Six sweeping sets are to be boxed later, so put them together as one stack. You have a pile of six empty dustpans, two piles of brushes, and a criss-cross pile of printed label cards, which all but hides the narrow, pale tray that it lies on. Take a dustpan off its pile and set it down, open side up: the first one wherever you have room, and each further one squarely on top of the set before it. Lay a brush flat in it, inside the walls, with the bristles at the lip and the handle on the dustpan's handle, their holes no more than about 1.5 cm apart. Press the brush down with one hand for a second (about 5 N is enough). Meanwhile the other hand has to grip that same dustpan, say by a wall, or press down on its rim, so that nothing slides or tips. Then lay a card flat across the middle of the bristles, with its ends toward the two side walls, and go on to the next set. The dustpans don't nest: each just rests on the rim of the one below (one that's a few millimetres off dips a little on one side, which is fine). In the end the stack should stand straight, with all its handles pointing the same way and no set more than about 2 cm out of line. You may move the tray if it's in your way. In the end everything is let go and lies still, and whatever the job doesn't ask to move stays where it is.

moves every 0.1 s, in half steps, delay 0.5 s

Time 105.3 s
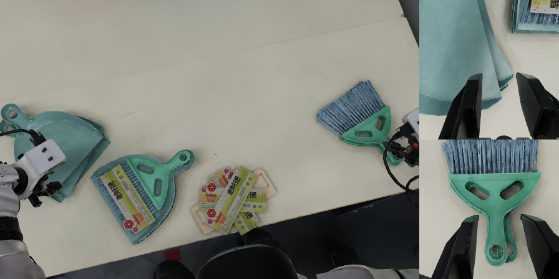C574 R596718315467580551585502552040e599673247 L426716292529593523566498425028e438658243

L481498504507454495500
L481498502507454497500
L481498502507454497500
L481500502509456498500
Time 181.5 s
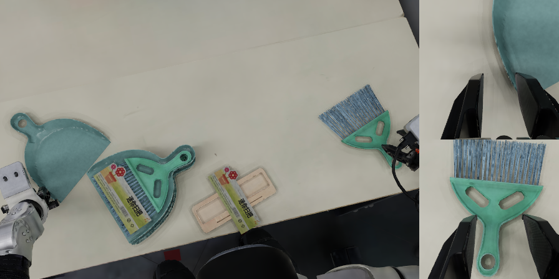C574 R597724315457573552577500564043e598674249 L416727288475585547589502545029e435665228

L488484499506482510500
L496492499503492505500e504518499
L498494500e502512498
L498494500
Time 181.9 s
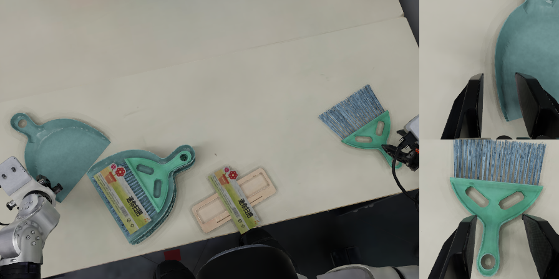C574 R597724315457573552577500564043e598674249 L414723292458577548575499567029e435677226

L493490496499502506500
L495492497499502506500
L498496498
hold
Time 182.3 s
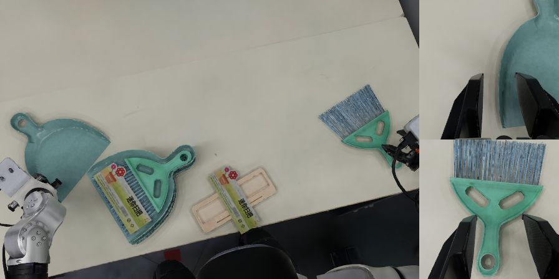C574 R597724315457573552577500564043e598674249 L414722292454575546568497573029e436680226

hold
hold
hold
hold
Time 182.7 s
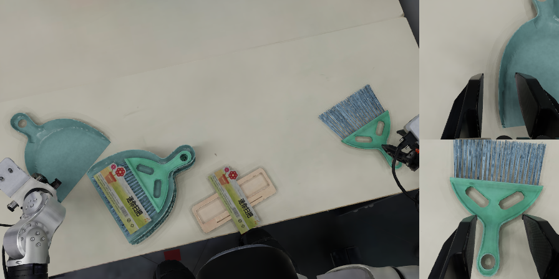C574 R597724315457573552577500564043e598674249 L413721292452575546569499573029e436681226

R500514492498512500500 L502526500500502500500
R498528483496526499500 L504550501500506500500
R493536486498522502500 L504560501
R490534500502512502500 L500556498e516544501
R497530505 L498542500e516542501
R500532498 L496530499
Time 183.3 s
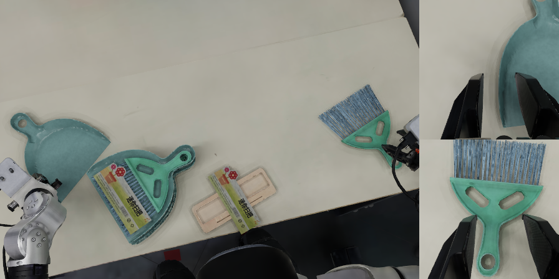C574 R598725315458574553578500562043e598675248 L413722292452574546569500572029e437682226

R505526495 L492514498
R503518497 L498516500
R503510497 L502512500
R500506498 L502510498
